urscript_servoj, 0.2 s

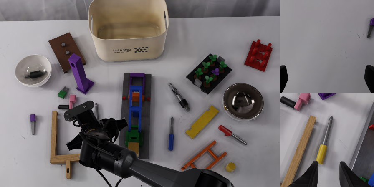R joints 53 126 -100 -33 52 54, 338 102 90, 55 7 -83, 34 -93 15, 27. L joints 25 59 -43 -5 52 6, 220 397 191, 42 19 -89, 41 -91 0, 100. Camera -3 -4 968, 45 -1 -89, -3 -100 0
servoj([0.9271, 2.2006, -1.7510, -0.5680, 0.9157, 0.9448]) # right
rq_move(186) # right
servoj([0.4420, 1.0299, -0.7557, -0.0890, 0.9059, 0.1057]) # left
rq_move(0) # left

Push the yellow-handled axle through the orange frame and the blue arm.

servoj([0.9399, 2.2272, -1.7603, -0.5697, 0.9130, 1.1192]) # right
rq_move(189) # right
